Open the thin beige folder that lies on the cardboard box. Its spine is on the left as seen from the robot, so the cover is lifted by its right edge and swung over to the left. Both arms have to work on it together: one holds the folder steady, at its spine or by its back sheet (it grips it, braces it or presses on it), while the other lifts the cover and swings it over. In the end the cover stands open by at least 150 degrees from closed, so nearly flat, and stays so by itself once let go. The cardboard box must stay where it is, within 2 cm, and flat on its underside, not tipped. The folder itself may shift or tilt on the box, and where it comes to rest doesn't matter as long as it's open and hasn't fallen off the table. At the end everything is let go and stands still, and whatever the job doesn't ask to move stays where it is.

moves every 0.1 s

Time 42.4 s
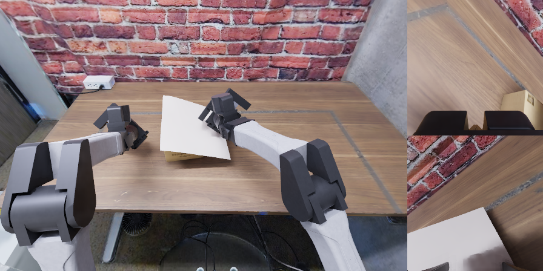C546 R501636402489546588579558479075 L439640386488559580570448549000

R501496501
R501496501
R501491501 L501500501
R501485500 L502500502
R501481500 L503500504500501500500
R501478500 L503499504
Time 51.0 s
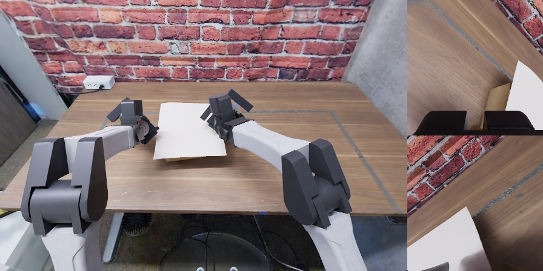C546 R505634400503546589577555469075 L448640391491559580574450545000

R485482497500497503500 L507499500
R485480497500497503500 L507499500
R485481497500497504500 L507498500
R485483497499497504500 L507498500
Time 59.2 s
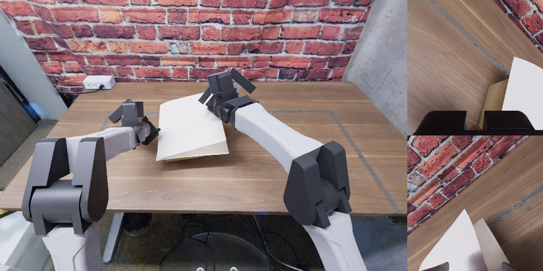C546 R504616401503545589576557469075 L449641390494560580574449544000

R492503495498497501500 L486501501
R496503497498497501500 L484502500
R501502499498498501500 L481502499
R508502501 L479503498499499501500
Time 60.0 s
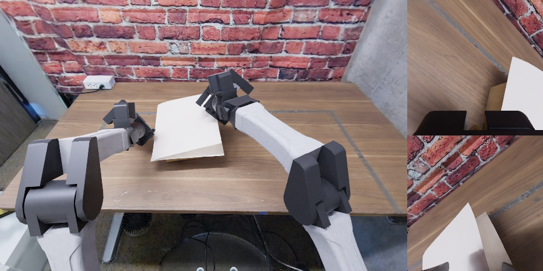C546 R501618399492549587576559473075 L447641390500559581574445540000

R550497517499507497500 L468501495495495504500
R553496518500509496500 L464501496495494505500
R552498518501510495500 L461502496495492506500
R553498517501511494500 L457503496495491507500
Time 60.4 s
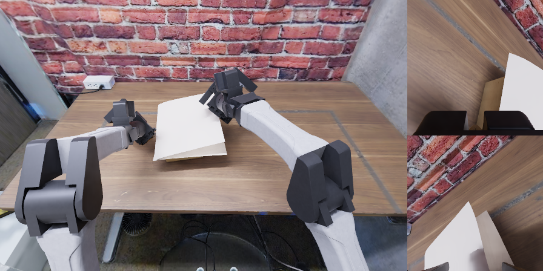C546 R502617399488551585575561475075 L449640389506560580574443537000

R555498518501512493500 L455504496495490508500
R558498519501513492500 L454504496495489508500
R559497519501513492500 L453505496495488508500
R562496520501513492500 L453505497495488509500
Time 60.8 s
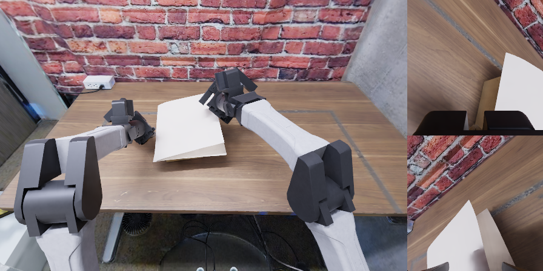C546 R501617399485552584575561476075 L449639389508560580574443536000

R563497521502514491500 L452506496495488509500
R563499521502515491500 L452506496495488509500
R560500520502515490500 L452507496495488509500
R557500519502514490500 L453507496495488509500
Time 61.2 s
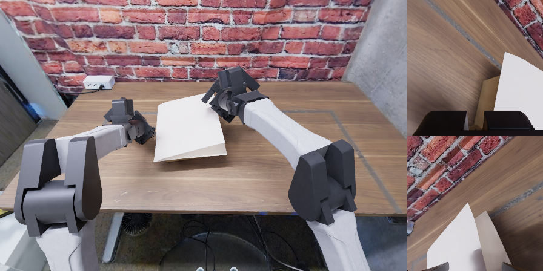C546 R503617399485552584575562475075 L449639389509560579574443536000

R557500519502514490500 L453507497496487510500
R557500519502514490500 L452507497496487510500
R557499519502514490500 L452507497496487510500
R557499519502515490500 L451507497496487510500
R557500519502515490500 L452507497496487510500
R557501519502515490500 L452507497496487510500
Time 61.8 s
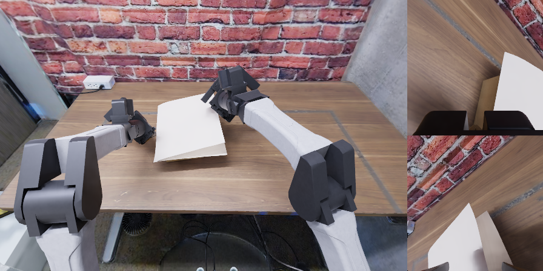C546 R503616399484552584575562476075 L449639389509560579574443536000

R557502519502515490500 L452507497496487510500
R557502519502515490500 L452507497496487510500
R557502519502515490500 L452507497496487510500
R557502519502515490500 L455506497496487509500
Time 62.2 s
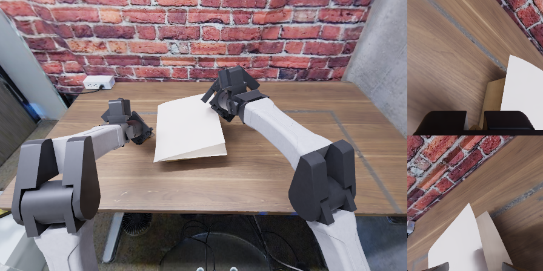C546 R503616400485552584575562476075 L445639389506562579574444538000

R557502519502514490500 L465505498497489508500
R553502517502514491500 L478503499498492506500
R544501514501512492500 L487502500498494505500
R531501509501510492500 L491501500499495505500
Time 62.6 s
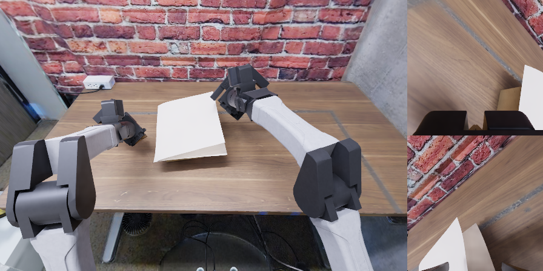C546 R511616403490552585574561472075 L439640388500563578573447543000

R525501507501508493500 L491501501499495505500
R522502506501508493500 L491502501499495505500
R522503506501508493500 L492501501499495504500
R522504506501508493500 L492501501499495504500
R522504506501508493500 L492502501499495504500
R522503506501508493500 L492502501499495504500
R522503506501508493500 L492502501499495504500
R522504506501508493500 L492502501499495504500
R522504506501508493500 L492502501499495504500
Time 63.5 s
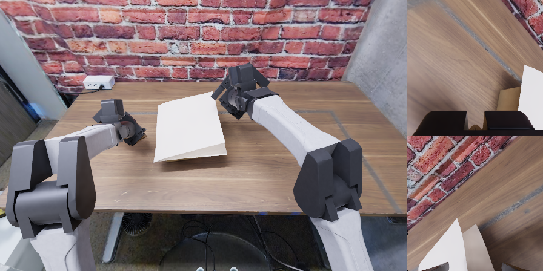C546 R512616403490551585575560472075 L439640388500563577573447543000

R522503506501508493500 L492502501499495504500
R522504506501508494500 L493502501499496504500
R522503506501508494500 L495502500500497503500
R522503506501508494500 L497502500
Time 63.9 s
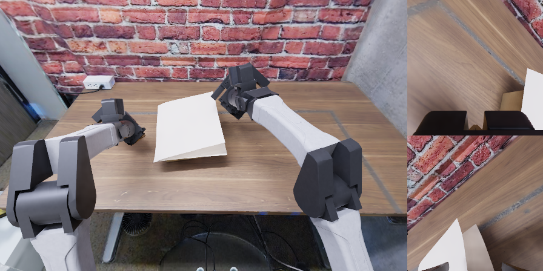C546 R512616403490551585575560472075 L438640388497563577574449545000

R522504506501508494500 L498503499
R522503506501508494500 L498502499
R522503506501508494500 L499503499
R522503506501508494500 L499502499
R522503506501508494500 L499502499
R522503506501508494500 L499502499
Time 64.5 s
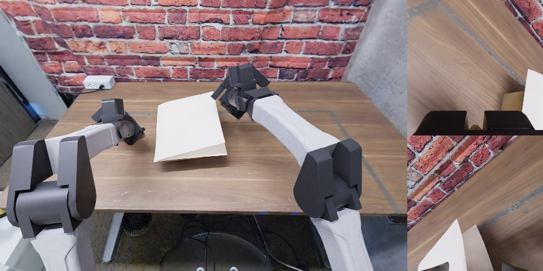C546 R512616403491551585575560472075 L437640388496563577574450545000

R520504505501508494500 L499502499
R516503504501507495500 L499503499
R513503503500505496500 L499502499
R510503503500504497500 L500502499
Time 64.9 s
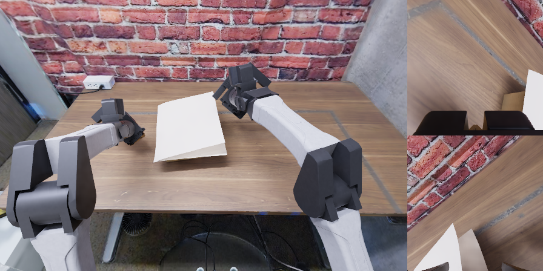C546 R515616404496551586576558470075 L437640388495563577574450546000

R509503502500503498500 L500502499
R509503502500503498500 L500502499
R508503502500503498500 L500502499
R511503499502501500500 L500496486502501502500
R515504496503498503500 L500490472503502504500
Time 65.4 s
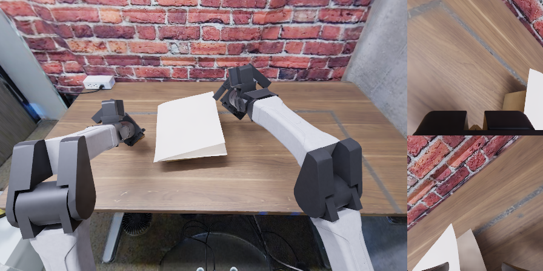C546 R515616404496551586576558470075 L437640388495563577574450545000

R518501493505496505500 L500482460505503505500
R515484499508497506500 L499473474508503505500
R512468502513496508493 L499463480512504506500
R507460502515494510493 L499463479513505507500
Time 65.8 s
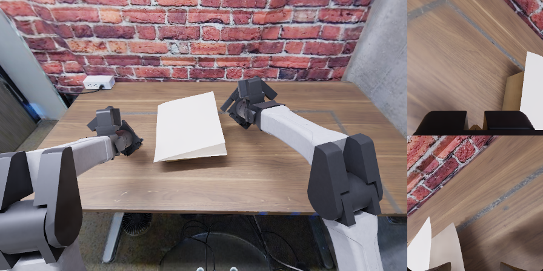C546 R520626400493555584575558469069 L438638375495563578577453543000

R507464497515492512500 L500469467511505508500
R505469500512494509500 L500476476508504506500
R507475498511493510500 L501476477509505508500
R506479495510492511500 L503476475510506510500
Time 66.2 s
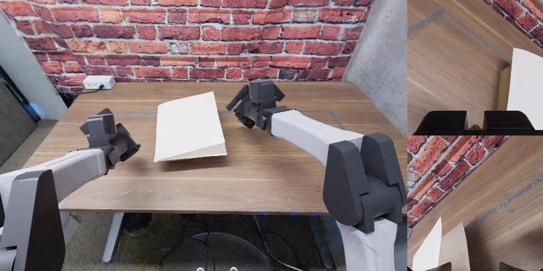C546 R522622397482547586571567479068 L439631365494556583583456535000

R506481491509491512500 L505480469509506510500
R507481490509490514493 L508477468510508513500
R507480488509488517493 L509476470512508516500
R506483483508487519493 L512481472512509519500
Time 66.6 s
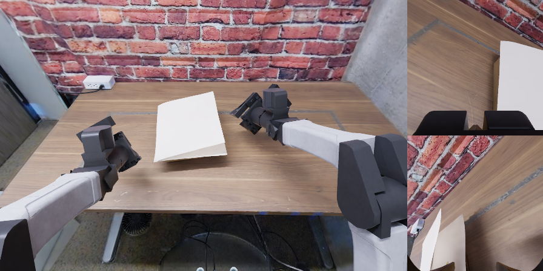C546 R525625393468543585565575487059 L443627353495549587590465525000

R505486481507486520500 L514485477512509521500
R502489480506485520493 L522489484511509523500
R500491480505485519500 L529492487511507525500
R498490482505486517494 L534492490510506525500
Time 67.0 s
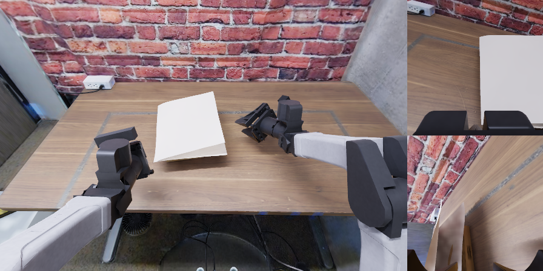C546 R528628386451536579552585493050 L454626346497541591598484510000

R497491483504487516500 L534491492510503524500
R498492487504490513500 L521490495509500519500
R499497488502490511500 L520491496509498519500
R500503488500491510500 L522494496508498520500
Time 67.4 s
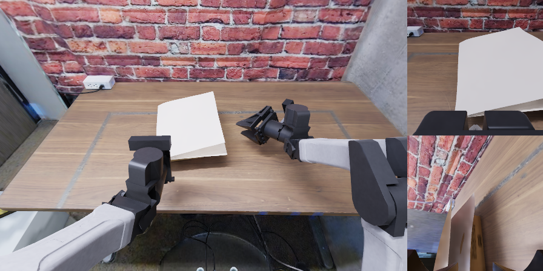C546 R527626382439527574542591501049 L467624344497533594600505502000

R501507489499492509500 L521497496506497518500
R501515487496491510500 L526502496505499519500
R500518485494490511500 L525501498505498521500
R500517487495491509500 L520497500505497518500
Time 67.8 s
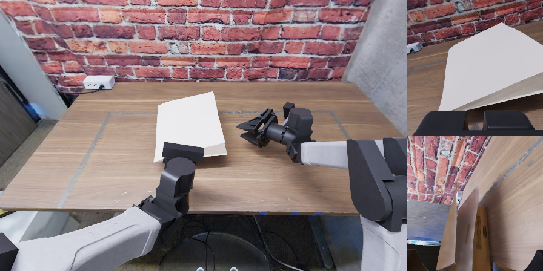C546 R527627379431523569534594503049 L478626341495529595597522499000

R496516484494489511495 L523494504506499519500
R492515482493486513495 L522490508508499519500
R488515479492484514500 L524494514508500521500
R487515480491484513500 L524499515507501521500
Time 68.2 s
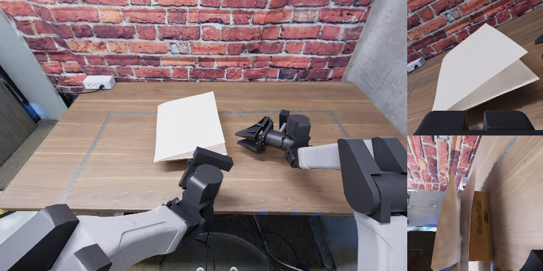C546 R524632373420519557523597499043 L489628342492525597589545495000

R490509484493487511500 L516499515506500516500
R491503489495489509500 L511497515506500513500
R491499493497491507500 L509495515506500510500
R492498495499493506500 L511495515505500508500
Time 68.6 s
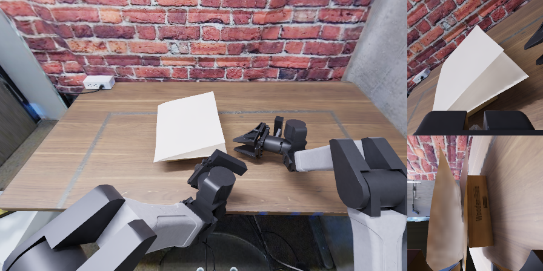C546 R522634369413516547515599494043 L493631345491521597581559495000

R494499496499494505500 L511497513504500507500
R494501497498495504500 L510497510503500505500
R495503499498496503500 L506497508503500503500
R495502499499496503500 L505498507502500503500
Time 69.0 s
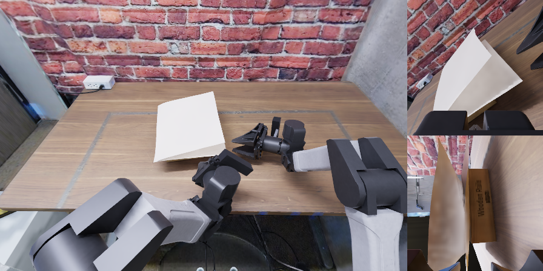C546 R521634368411514542512599493043 L495631347490519598577564496000

R495503499499497503500 L506500508502500503500
R495503499499497503500 L508501509502500504500
R496503499499497503500 L507501508502501503500
R497502500499498502500 L505500506
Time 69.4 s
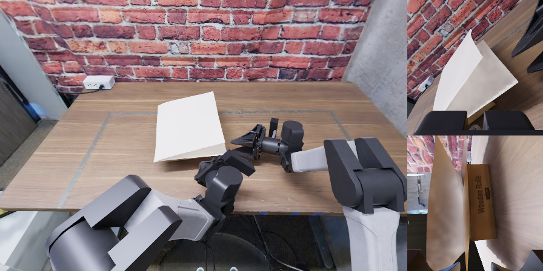C546 R519634367409513540510599492043 L496633349490518598574567495000

R499501502 L503498505
R499501503 L503497504
R499501503 L503498504
R499502503 L503499504
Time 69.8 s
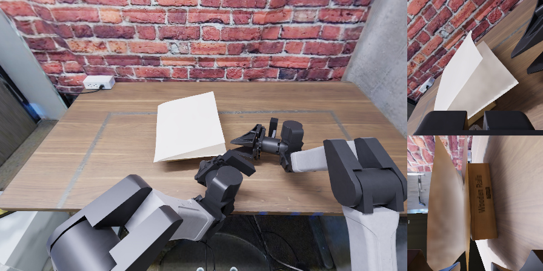C546 R519634367409512539510599492043 L496632349490517598574567496000

R499502502 L503499504
R499502502 L503499504
R499502502 L503499504
R499502502 L503499504
R499502502 L503499503
R499502502 L502499502
R500502502
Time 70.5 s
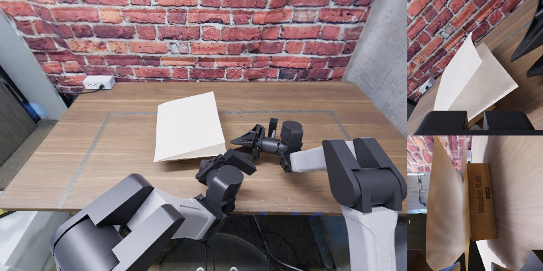C546 R519634367409512539510599491043 L497632350490516598574567496000

hold
hold
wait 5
R488500505 L500499501
R476500511 L500498501501500500500
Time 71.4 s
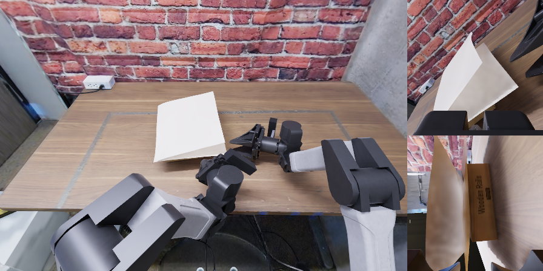C546 R518634368408511539509599492043 L497632350490516598574567496000

R471500513 L499497502
R471500512 L499497503
R483501509498503500493 L499497504501500501500
R494502509497504499493 L499498505
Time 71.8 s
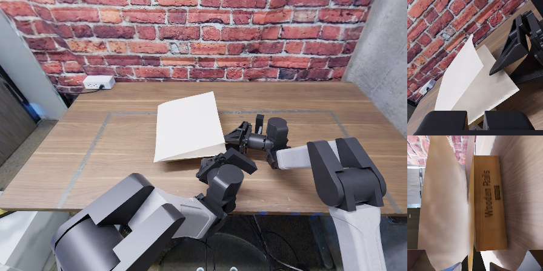C546 R508633369407510535509599495037 L498631350491515598574567497000

R501503507497504499461 L499499509
R504502507497504499466 L499500512
R504503506497504499477 L497500519
R504504505497504499500 L497500524
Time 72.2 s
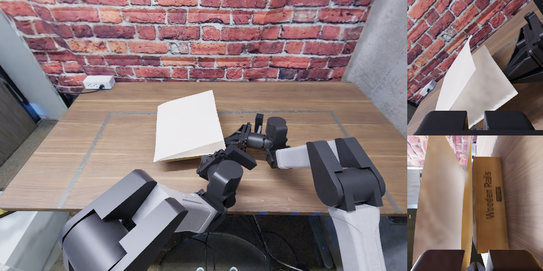C546 R508633370407510536509600495002 L498631353490514598574567498000

R504504505496503499500 L497501525
R504505505496503499500 L497502524
R504505504496503499498 L497501517
R504506504496504499498 L497501511498502501500
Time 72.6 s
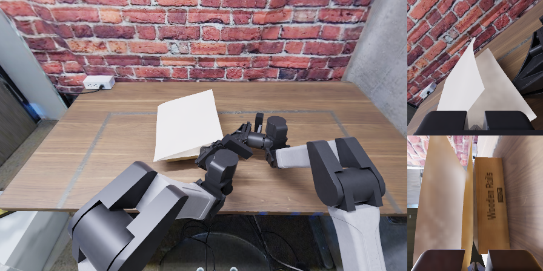C546 R508632370407509536509600496002 L496629361489512599575566500000

R504507503495504499499 L494492505499501500500
R504507503495503499499 L492482503500500499500
R504507503496503499499 L484470502501493496500
R504507503496503499499 L478456501503488492500
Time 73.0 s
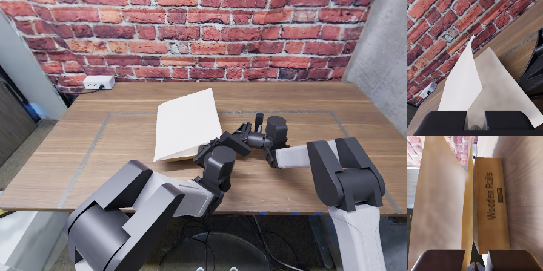C546 R508632370407509536509600496002 L495627363488514598575566500000

R504507503496503499499 L478454501504487490500
R504507503496503499499 L471454500504484487500
R504507503496503499499 L465460498503483485500
R504507503496503499499 L467472495501485487500
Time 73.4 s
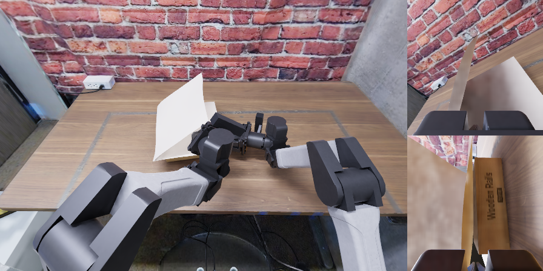C546 R508632370407510536509600496002 L488614365476510597581556514000

R503507502496503499499 L462475494500485485500
R503506502496502499499 L459476493500485483500
R503505502497502499499 L463480494500487485500
R503505502497502499499 L459480493499487483500
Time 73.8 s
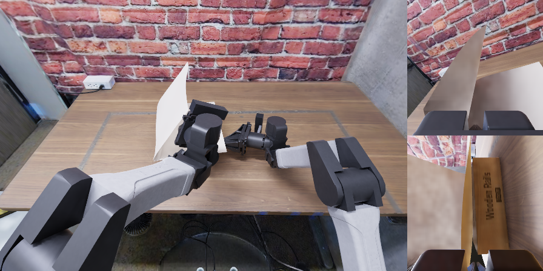C546 R508633370407510536509599494002 L478608365466513593586544526000

R503505502498502499498 L457483491499488482500
R503504502498502499498 L458488490497489484500
R503504502 L451494488495491484500
R503504502 L447501487492493485500
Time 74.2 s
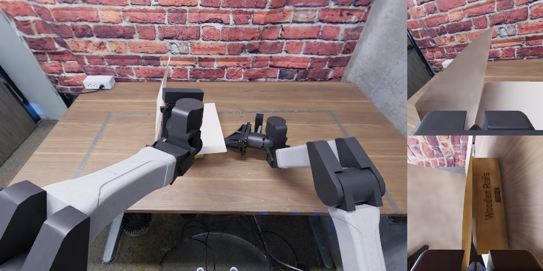C546 R508633370407511536509599494002 L467601365461517590590525535000

R503504502 L450507486490495486500
R503503501 L453512486490498485500
R503503501 L462511486492502483500
R503503501 L470508487494504484500
